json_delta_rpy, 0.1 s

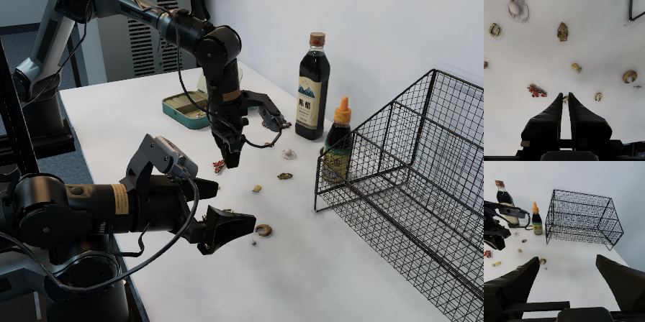R 181 -296 150, 95 -1 -30, 3 -99 13, 100. L 298 -69 63, 8 -1 -100, -24 -97 -1, 8. Camera -8 -715 507, 38 76 -53, 89 -45 0

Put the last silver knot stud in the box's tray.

{"left": {"position": {"x": 4.5, "y": 14.5, "z": 1.5}, "rotation": {"roll": 0.2, "pitch": 0.1, "yaw": 0.7}, "grip": 0.04}}
